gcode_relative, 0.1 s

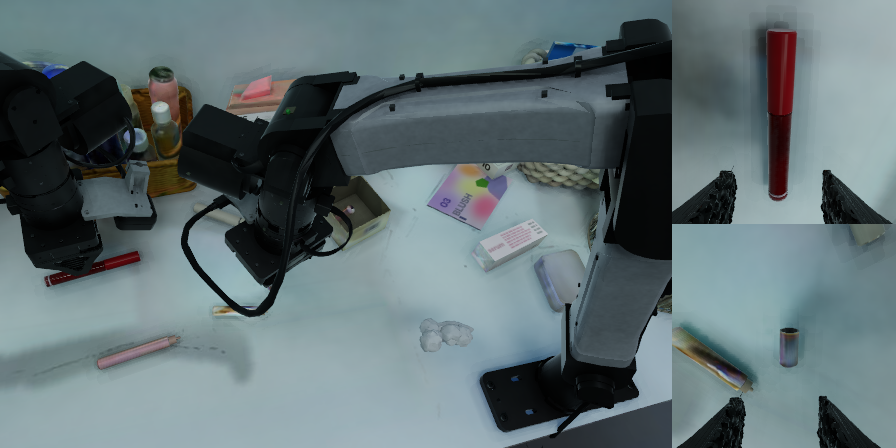R 196 -65 66, 9 7 -99, 49 -87 -2, 38. L 262 161 51, 0 5 -100, -98 -21 -1, 44. Camera -86 -8 574, 53 -24 -81, -23 -96 13

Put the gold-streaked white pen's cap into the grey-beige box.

T1 G91 G1 X-0.1 Y0.3 Z0.0 A0.0 B0.0 C0.0 S38.8
T2 G91 G1 X0.0 Y0.0 Z0.0 A0.0 B0.0 C0.0 S45.1
